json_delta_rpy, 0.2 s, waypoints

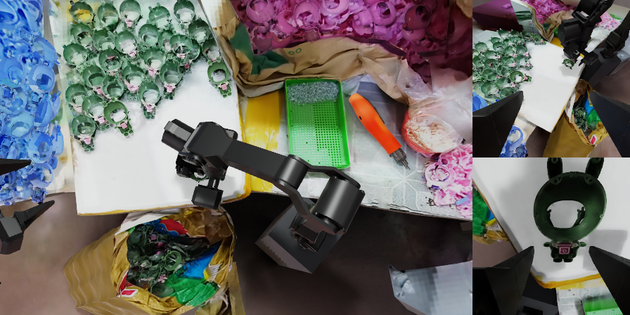R 167 -199 50, -2 -3 -100, 92 -39 -1, 74. L 143 119 290, 36 -69 -63, -88 -47 1, 86. Camera -26 -215 905, 26 -4 -96, -15 -99 0

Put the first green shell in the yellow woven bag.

{"right": {"rotation": {"roll": 0.0, "pitch": 0.0, "yaw": -0.2}, "grip": 0.33}, "left": {"position": {"x": -0.1, "y": 0.0, "z": -0.2}}}
